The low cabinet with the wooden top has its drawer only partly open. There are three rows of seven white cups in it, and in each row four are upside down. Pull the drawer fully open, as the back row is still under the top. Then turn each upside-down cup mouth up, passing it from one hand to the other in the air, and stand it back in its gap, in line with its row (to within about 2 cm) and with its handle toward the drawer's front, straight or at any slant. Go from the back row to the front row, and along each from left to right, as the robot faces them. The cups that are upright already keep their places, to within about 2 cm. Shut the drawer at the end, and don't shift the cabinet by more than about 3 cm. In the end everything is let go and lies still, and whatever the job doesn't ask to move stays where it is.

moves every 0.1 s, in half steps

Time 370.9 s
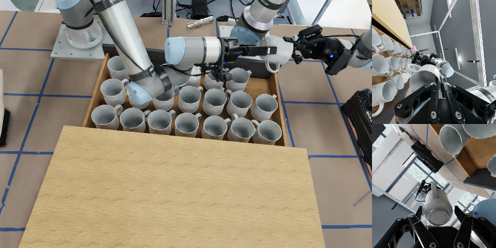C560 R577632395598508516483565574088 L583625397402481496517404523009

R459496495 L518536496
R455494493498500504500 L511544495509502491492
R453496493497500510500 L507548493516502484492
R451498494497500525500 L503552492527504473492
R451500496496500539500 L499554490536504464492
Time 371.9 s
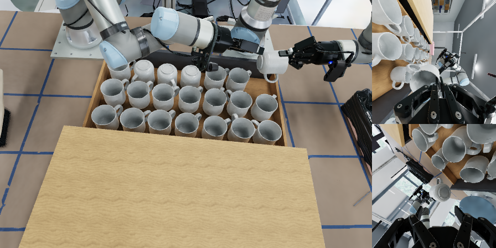C560 R564632393590541514462557573087 L584638396401511496489401493008

R455512511494502569500 L499542492549490452492
R459508511494502569500 L499538492549488452492
R461508509494502569500 L499536492547486452492
R465506508494502567500 L501534494547482452492
R467506508494504567500 L501532494545480452492
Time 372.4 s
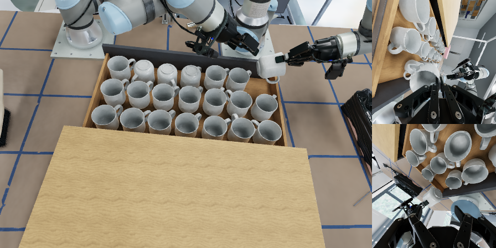C560 R558634394570571512445542572087 L584644395407536496467411468008

R468504506492504567500 L502530496545478452492
R470502505492504567500 L502528496545476452492
R472502505492506567500 L502526496543474453492
R474502505492506567500 L502524496541472451492
R476504503490506568500 L504522496539470451492
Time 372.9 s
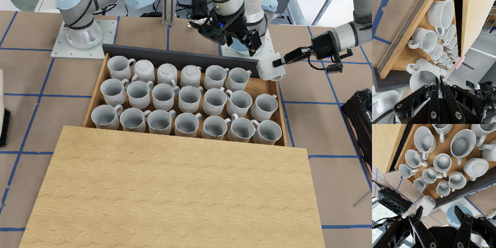C560 R554635395541591507435524573087 L584648394419559497452432444008

R476504503490506568500 L504520496539468451492
R478504503490506566500 L504518496537466451492
R480504502489506564500 L504518496535466452492
R484502502492504553500 L504516496533464452492
R486502502493504541500 L504514498531462452492
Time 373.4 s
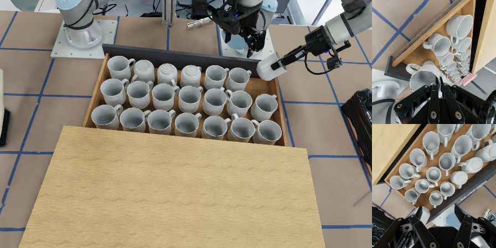C560 R551635395512599502433507574087 L584650394435576498449455427008

R488502501495502527500 L506514497528460450492
R490502501498502516500 L506512497526458451492
R490504501499500508500 L505512495522458451492
R492504501 L505510495520456451492
R492504501 L505510495518456452492
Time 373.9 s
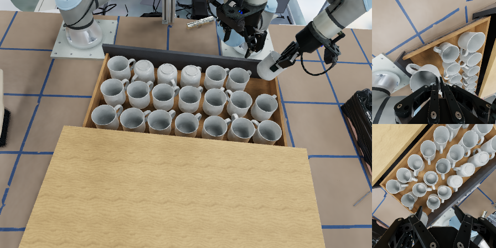C560 R549636395500600500433500574087 L585653394459591499459481411008

R492504501 L505510495517456452492
R494502501 L504508496512464462492
R494500501 L504506496510464463492
R494500501 L504506496508464463492
R494500501 L504506498506470469492
